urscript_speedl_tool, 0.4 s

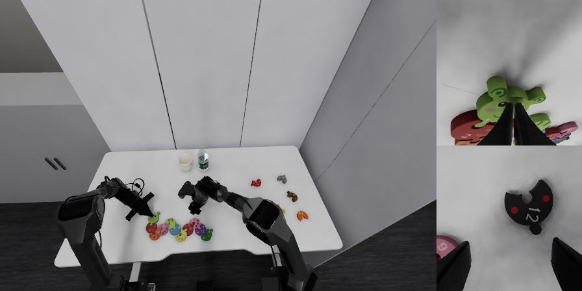R -84 828 410, -20 97 15, 44 -5 90, 68. L -302 854 369, 52 84 -16, 65 -27 71, 0. Camera 880, 1 72 69, 100 -1 0

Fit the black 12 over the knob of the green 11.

speedl(in_tool([0.027, 0.029, 0.020, 0.07, -0.04, -0.10]), a=5) # right
rq_move(84) # right
speedl(in_tool([0.000, 0.000, 0.000, 0.00, 0.00, 0.00]), a=5) # left
rq_move(255) # left
